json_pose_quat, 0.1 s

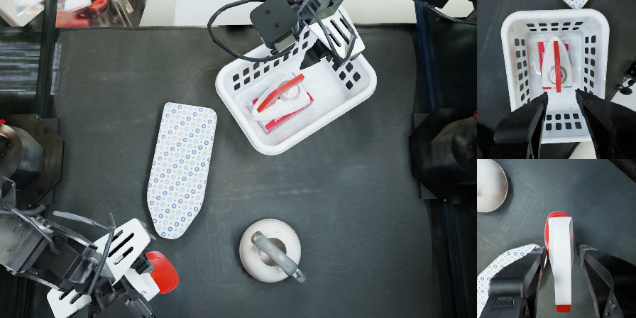R 216 -153 189, 28 29 -92, 64 -76 -4, 31. L -126 100 228, 14 -23 -96, -85 -53 0, 31. Camera 146 5 773, -19 0 -98, 1 100 -1
{"right": {"position": [0.216, -0.153, 0.189], "rotation": [0.089, -0.921, -0.331, -0.184], "gripper": 0.031}, "left": {"position": [-0.126, 0.100, 0.228], "rotation": [0.067, 0.866, -0.481, 0.121], "gripper": 0.031}}

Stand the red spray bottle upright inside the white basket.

{"right": {"position": [0.209, -0.136, 0.235], "rotation": [0.118, -0.901, -0.357, -0.216], "gripper": 0.000}, "left": {"rotation": [0.068, 0.866, -0.481, 0.121], "gripper": 0.032}}
